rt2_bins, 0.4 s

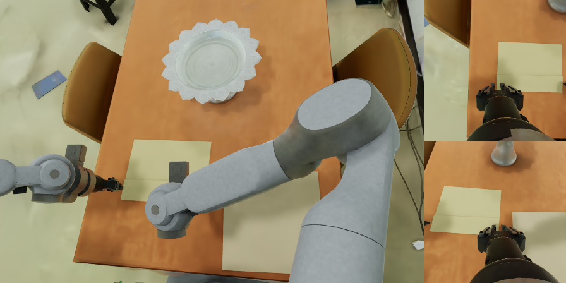R 323 13 33, 31 1 -95, 4 -100 0, 20. L 320 286 35, 14 0 -99, 3 -100 0, 19. Camera 159 -186 849, 36 20 -91, 8 -98 -18

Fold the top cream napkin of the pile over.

0 127 129 128 128 128 129 204 128 128 128 128 128 128 205
